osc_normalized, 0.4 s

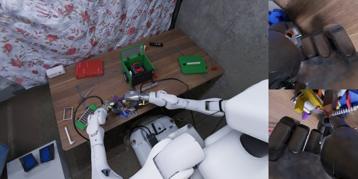R 421 229 70, 14 35 -93, -91 -33 -26, 18, tips -60 -148 230, -61 -177 229, -25 -142 141, -5 -144 132, 11 -151 128. L 420 273 14, -32 -26 -91, 94 1 -33, 0, tips -62 159 209, -64 169 214, -35 149 126, -22 154 116, -3 163 109. Camera 30 341 963, 46 -23 -86, -45 -89 0

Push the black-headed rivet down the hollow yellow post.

[0.000, -0.001, -0.033, 0.000, 0.000, 0.000, 1.00, 0.000, 0.000, 0.000, 0.000, 0.000, 0.000, 0.000, 0.000, 0.000, 0.000, 0.000, 0.000, 0.000, 0.000, 0.000, 0.000, 0.000, 0.000, 0.000, 0.000, 0.000, 1.00, 0.000, 0.000, 0.000, 0.000, 0.000, 0.000, 0.000, 0.000, 0.000, 0.000, 0.000, 0.000, 0.000, 0.000, 0.000]
